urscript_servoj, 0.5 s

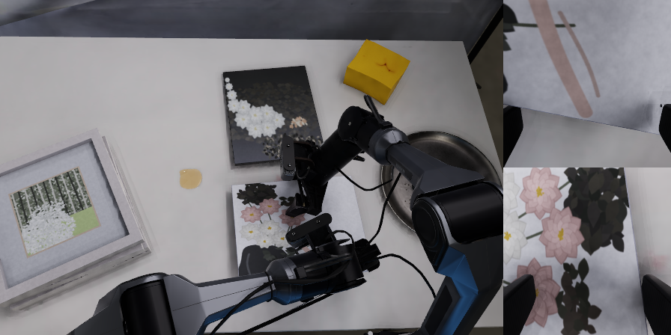R joints 20 115 -70 32 59 -87, 313 -129 48, -16 43 -89, 97 -8 -22, 79. L joints -77 131 -109 6 59 -97, 153 -189 59, 15 -19 -97, 34 -91 24, 100. Camera 1 3 860, 42 -6 -91, -5 -100 4
servoj([0.3470, 2.0053, -1.2178, 0.5508, 1.0294, -1.5240]) # right
rq_move(54) # right
servoj([-1.3509, 2.2853, -1.9004, 0.0971, 1.0319, -1.6951]) # left
rq_move(0) # left

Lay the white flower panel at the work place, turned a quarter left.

servoj([0.3574, 2.0346, -1.1259, 0.5579, 0.9890, -1.6801]) # right
rq_move(56) # right
servoj([-1.3397, 2.3494, -1.8835, 0.2212, 0.9935, -1.8897]) # left
